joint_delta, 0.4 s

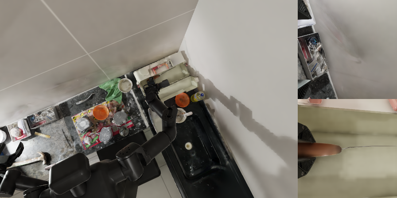R joints -28 -61 64 -77 -160 -26 -18, 466 -545 21, 52 -25 -82, -85 -4 -52, 27. L joints 4 7 48 -130 -31 48 -90, 375 452 292, 77 -27 -58, -34 -94 -1, 103. Camera 134 -370 1490, 13 -5 -99, -39 -92 0

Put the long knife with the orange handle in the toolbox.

R512506484505506503492473
